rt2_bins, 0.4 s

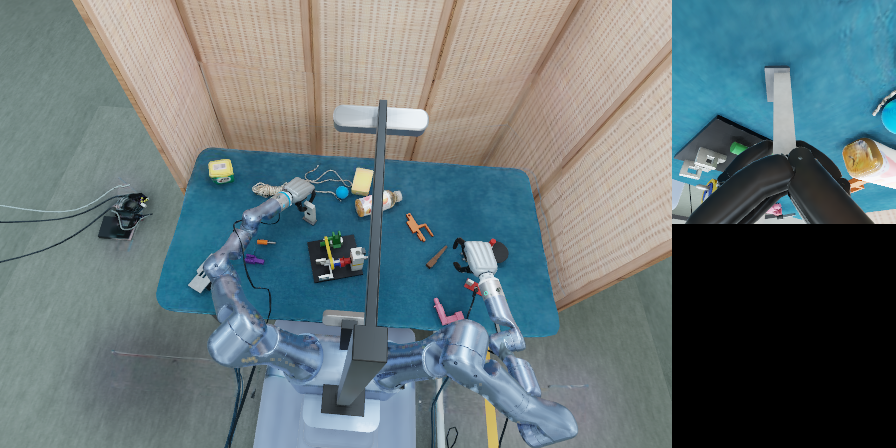R 355 -320 196, 21 70 -68, 92 9 37, 39, tips -33 97 115, -52 127 136, -52 87 95, -55 85 65, -70 83 53. L 556 174 90, -22 -45 -87, 87 -49 3, 18, tips 19 101 111, 44 112 136, 38 76 82, 48 74 63, 62 70 51. Camera -155 32 1297, 47 2 -88, 8 -100 2

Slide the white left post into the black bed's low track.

0 128 128 128 128 128 128 136 128 128 128 128 128 128 128 128 128 128 128 128 128 128 128 126 128 147 127 128 127 255 128 128 128 128 128 128 128 128 128 128 128 128 128 128 128
